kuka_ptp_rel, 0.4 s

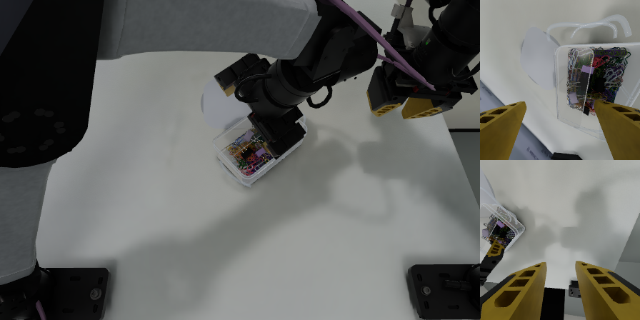R joints 21 86 64 -66 -7 21, 235 -197 121, -1 13 -99, -1 -99 -13, 38. L joints -59 123 96 -67 -25 -11, 259 10 73, 32 27 -91, -68 -59 -42, 94. Camera -60 30 513, 48 -1 -88, -1 -100 0

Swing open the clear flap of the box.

L: PTP_REL {A1 1.43, A2 -1.65, A3 2.08, A4 -3.16, A5 -0.11, A6 1.55}
